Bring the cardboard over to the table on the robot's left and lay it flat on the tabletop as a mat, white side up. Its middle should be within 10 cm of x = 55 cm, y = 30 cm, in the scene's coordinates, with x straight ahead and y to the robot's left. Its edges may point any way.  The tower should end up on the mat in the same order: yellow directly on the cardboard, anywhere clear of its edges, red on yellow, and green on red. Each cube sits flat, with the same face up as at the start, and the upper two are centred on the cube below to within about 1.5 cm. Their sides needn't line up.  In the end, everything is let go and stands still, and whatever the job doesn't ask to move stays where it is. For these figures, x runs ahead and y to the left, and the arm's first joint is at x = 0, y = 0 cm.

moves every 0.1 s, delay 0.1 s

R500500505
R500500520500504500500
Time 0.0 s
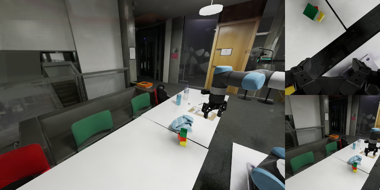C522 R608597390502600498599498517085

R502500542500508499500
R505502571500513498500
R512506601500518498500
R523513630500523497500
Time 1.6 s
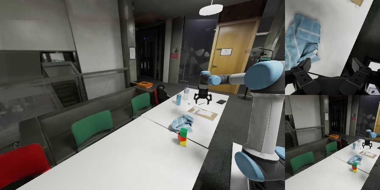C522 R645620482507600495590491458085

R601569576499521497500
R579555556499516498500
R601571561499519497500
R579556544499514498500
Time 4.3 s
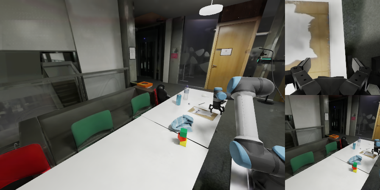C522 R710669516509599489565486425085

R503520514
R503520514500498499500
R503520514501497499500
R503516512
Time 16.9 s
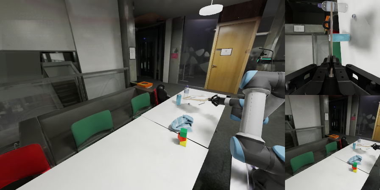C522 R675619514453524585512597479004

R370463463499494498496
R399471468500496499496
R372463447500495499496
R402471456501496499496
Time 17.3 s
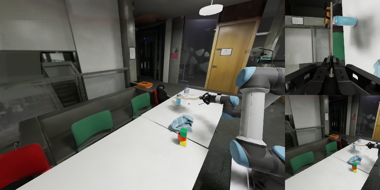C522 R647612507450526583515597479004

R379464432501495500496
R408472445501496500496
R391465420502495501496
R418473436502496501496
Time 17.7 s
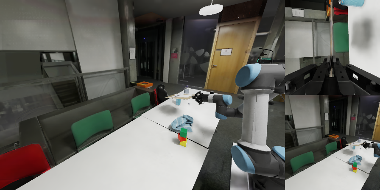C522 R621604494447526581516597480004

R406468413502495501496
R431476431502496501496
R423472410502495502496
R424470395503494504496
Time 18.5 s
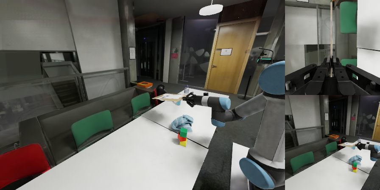C522 R584591453440521577514598485004

R472485431502497504496
R483490452501498503496
R491494472
R496497485
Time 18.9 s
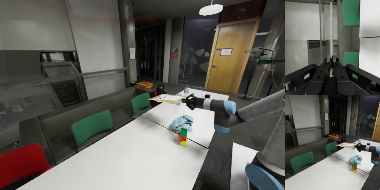C522 R577587436437518576512598486004

R498498493
R499499497
hold
hold
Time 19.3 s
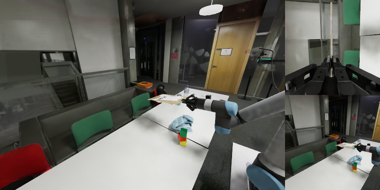C522 R576587433437518575511598486004

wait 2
R498502499
R491508495498500500496
R479517488495499500496
R466529479492499500496
R452541468489499499496
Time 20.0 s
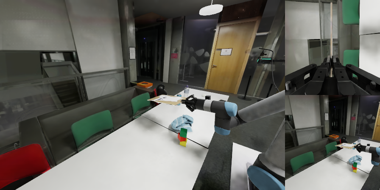C522 R574588432437519575511598485004

R441552454487499499496
R433562439486499497496
R429570423486499496496
R445556436489499496496
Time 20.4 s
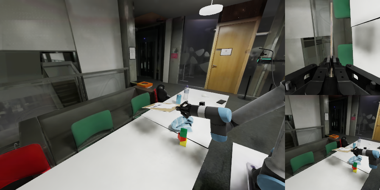C522 R561599422436527572512596475004

R446561424490499495496
R450564412492499494496
R452570395493499493496
R464556414495499494496
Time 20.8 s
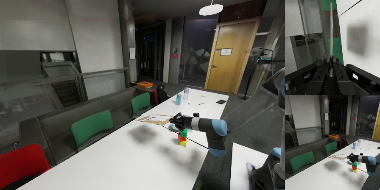C522 R547614403437536569516593467004

R470558404497499493496
R478557399499499493496
R485558390501499493496
R492556386503498494496
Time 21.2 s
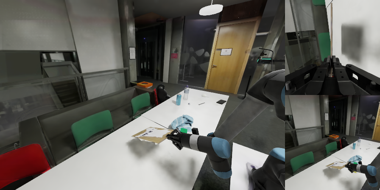C522 R539628380438542567522591464004

R500551391505498495496
R506543402505498497496
R509534420505498498496
R509525441504498499496
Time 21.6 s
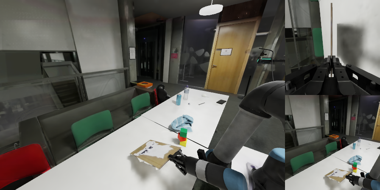C522 R539641354439542567526591467004

R507516462503499499496
R504510478
R502506489
R500504495
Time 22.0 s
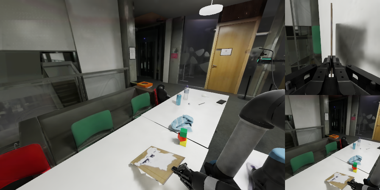C522 R541645343439541568527591469004

R500503498
R499502499
hold
hold
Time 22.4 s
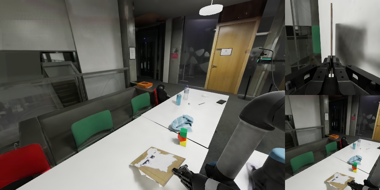C522 R541646342439541568527591470004

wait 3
R500506501
R500512501
R500517501
R500521500
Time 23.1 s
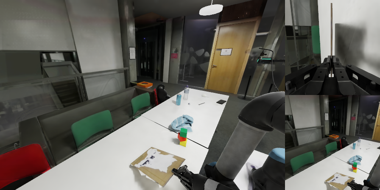C522 R541647342439541568528591470004

R500522500
R500523501498500499514
R499524501496500497500
R499524502495500496500
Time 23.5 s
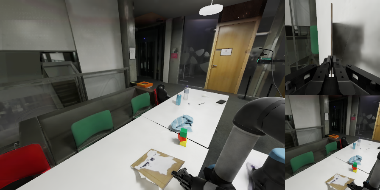C522 R541652342439541568528591469004

R498525502494500495500
R499521502495500495493
R499522502494500494500
R499522502493500493500
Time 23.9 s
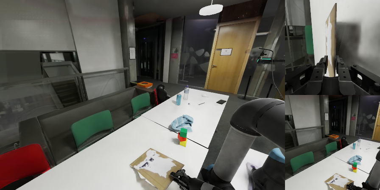C522 R540657342441546566531589466018

R499524502492500493500
R499525502491500492506
R499525502491500492506
R500521501492500493506
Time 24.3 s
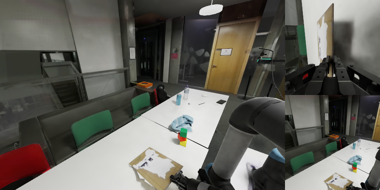C522 R540663343444554563536584460009

R500521501492500493513
R499520502492500493507
R499521502491500493507
R498520502491500493507
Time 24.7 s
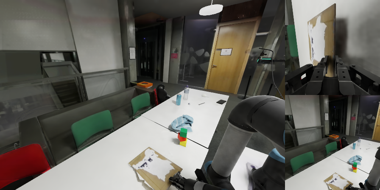C522 R539669343448561559542579455018

R498519502492500494500
R498515502493500495500
R500509499489500492517
R502504497485500488517
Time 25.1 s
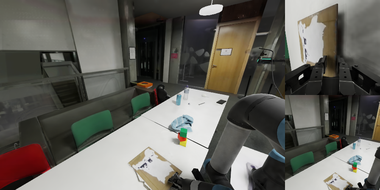C522 R539674344452568555546573450022

R503500496481500484538
R504497495478500481537
R503491497480500483540
R501484500483500485540
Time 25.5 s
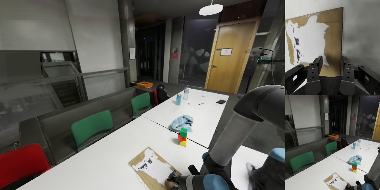C522 R540675343461581544554559440046

R499479502486500488533
R497476504488500490525
R496475505489500491512
R496479504492500494506
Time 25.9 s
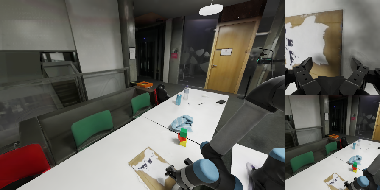C522 R540672343471590533560544434082

R497484503494500496500
R498489502497500498500
R498493501
R498495500
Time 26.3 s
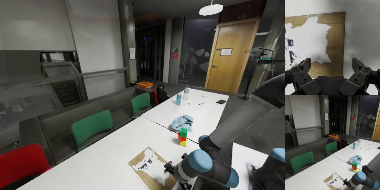C522 R539668344475593528562538431085

R499497500
R499497500
hold
hold
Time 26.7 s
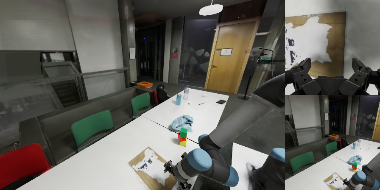C522 R539667344475593528562537431085

hold
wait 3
R500500503
R501498512500499498500
R502495525500497495500
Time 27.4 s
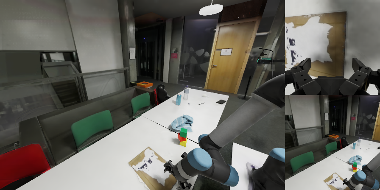C522 R539667344475593528562537431085

R505491541500495492500
R508486558499493490500
R513482573498491487500
R519477586497490486500
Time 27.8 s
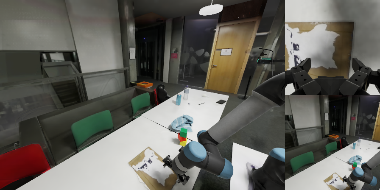C522 R540665353479594527567534434085

R527472596495488485500
R536468601494487485500
R545464604492486485500
R554461602490486486500
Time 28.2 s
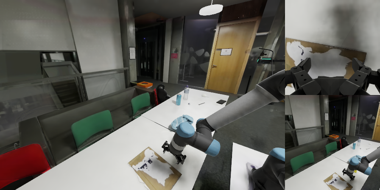C522 R545659375489597523576523439085

R561459598489486488500
R566458591488486490500
R568458582488486492500
R568460571488487495500
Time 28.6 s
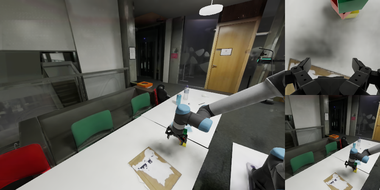C522 R558650399497599513585510448085

R564463560489488496500
R558467549490490498500
R548472537492492499500
R536479526494494500500
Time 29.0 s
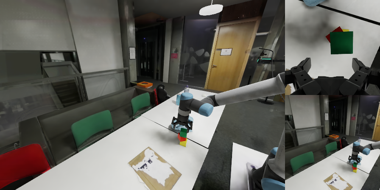C522 R574641414500600504590502456085

R523486516496496500500
R513492509498498500500
R507496504
R503498502
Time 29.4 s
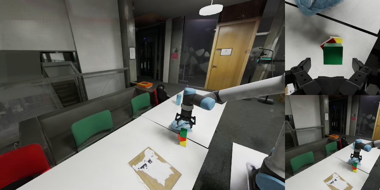C522 R580637419500600500591500460085

hold
hold
hold
hold
R500506499500500500490
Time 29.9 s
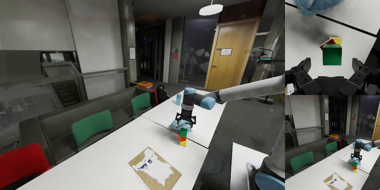C522 R581637420500600500591500460085

R500512499500500500490
R500518499500500500490
R500523498
R500526498
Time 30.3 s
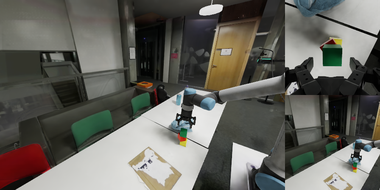C522 R581638420500600500591500460075

R500522498
R500522498
R500523498
R500524498
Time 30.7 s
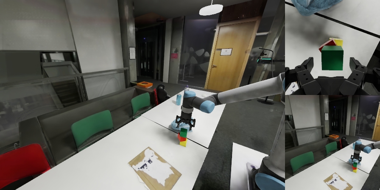C522 R581643420500600501591500460075

R500524497
R501524497
R501522497
R501518497
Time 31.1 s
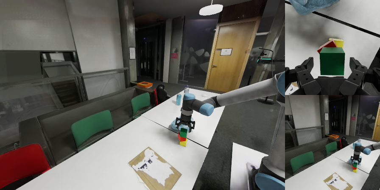C522 R581647420500600501591500460075

R500513497499500500460
R500509498499500500460
R500505498499500500460
R500502498
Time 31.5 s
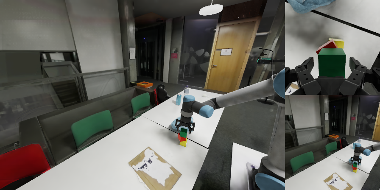C522 R581650420500600500591500460067

R501500498499500500460
R501499498499500500460
R501491498500500500460
R500485499500500500460
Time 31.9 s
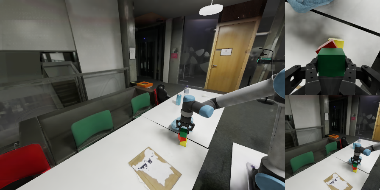C522 R581650419500600500591500460047

R500480499
R500477499
R500480499
R500485500
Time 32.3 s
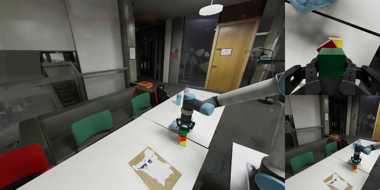C522 R581646419500600500591500460047

R500491500
R500495500
R500498500
hold
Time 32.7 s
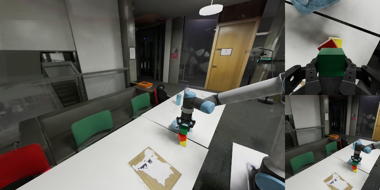C522 R581643419500600500591500460047

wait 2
R494501504
R479505514500497500490
R457513527500493500490
R432525540500489499490
R408539549500485499490
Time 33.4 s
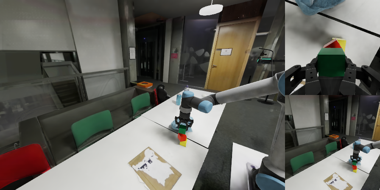C522 R577643422500600500592500461047

R390555552500482499490
R410548540500486500490
R407558534500485500490
R410563526500486500490
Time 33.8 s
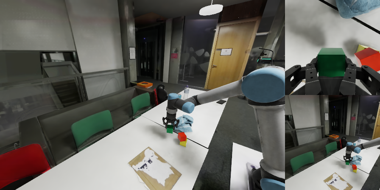C522 R554653434500600500596500473047

R415565520500486500490
R429557514499489500490
R451542508499492500490
R470528503499495500490
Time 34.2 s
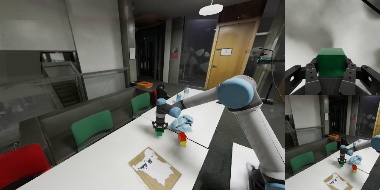C522 R535666439500600500599500484047

R484517501
R492510499
R496507499
R498505499
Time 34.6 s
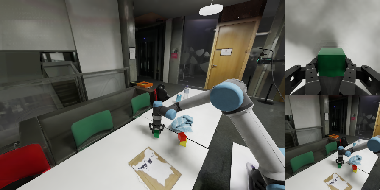C522 R529671440500600500599500487047

R499504499
R500503499
hold
hold
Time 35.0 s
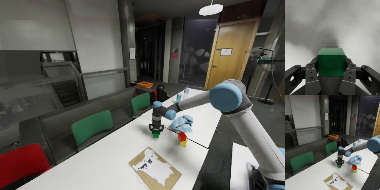C522 R529672440500600499599500487047

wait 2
R501504500
R501508500
R501510500
R501510500
R501507500
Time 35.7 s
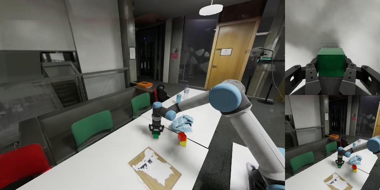C522 R529673440500600500599500487047

R501505500
R501503500
R501502500500500499539
R501501500500500499539
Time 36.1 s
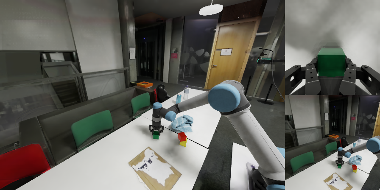C522 R529674440500600500599500487047

R501495500500500500539
R500488500500500500539
R500482500500500500531
R499476501501500500517
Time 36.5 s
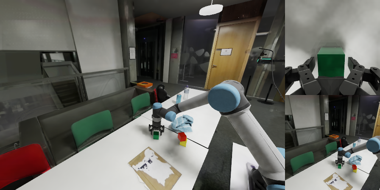C522 R529674440500600499599500487075

R499472501
R499476501
R499481501
R499486502
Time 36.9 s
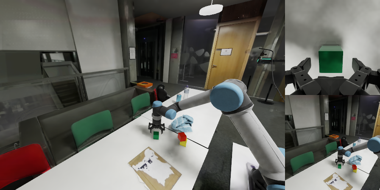C522 R529670440501600499599499487085

R498490502
R498491502
R498493502
R499495501
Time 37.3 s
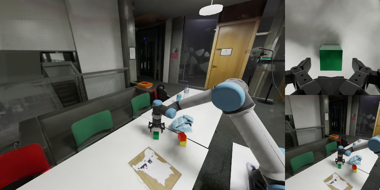C522 R529668440501600500599499487085

R499497500
R500499500
hold
hold
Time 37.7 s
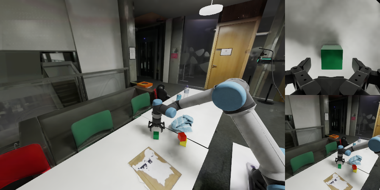C522 R529667440500600500599500487085

R500502500
R500502500
R500502500
R500502500
R500502500
R500502500
R506500499
R522493496499497500500
R545485491499493500500
R571475484500489500500
R594469474500485500500
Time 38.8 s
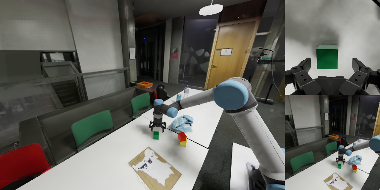C522 R533666439500600500599500490085

R609467464500483500500
R616471454500482500500
R590479462500486500500
R584484459500486500500
